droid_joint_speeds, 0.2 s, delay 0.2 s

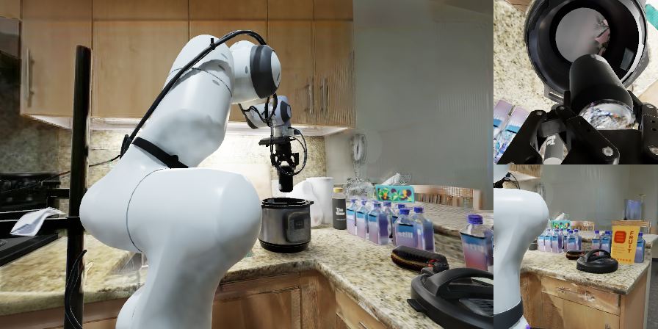R joints 28 22 2 -76 -2 108 22, 632 348 317, 16 4 -99, -16 99 1, 68. Camera -77 -273 334, 61 79 3, 79 -61 -2

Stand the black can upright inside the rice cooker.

[0.02, 0.00, -0.04, 0.00, 0.01, 0.00, -0.01, 0.67]
